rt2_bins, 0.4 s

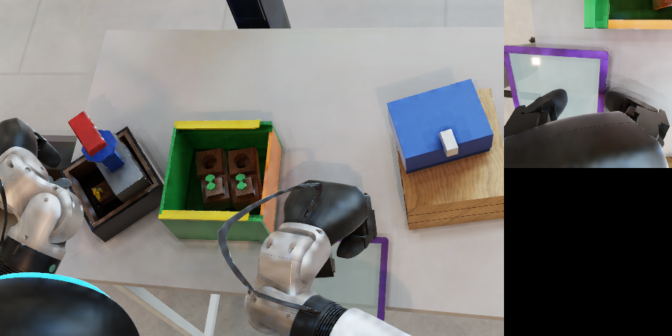R 276 -66 15, -18 1 -98, 98 2 -18, 41, tips -21 61 130, -23 109 124, -51 43 53. L 326 261 106, 15 -22 -96, 78 62 -2, 26, tips 20 64 126, 15 92 124, 47 33 51. Camera 1 -199 854, 40 25 -88, 12 -97 -23

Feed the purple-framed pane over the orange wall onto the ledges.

0 113 112 156 146 129 138 135 128 128 128 128 128 128 128 128 128 128 128 128 128 128 128 173 128 128 128 128 128 128 128 128 128
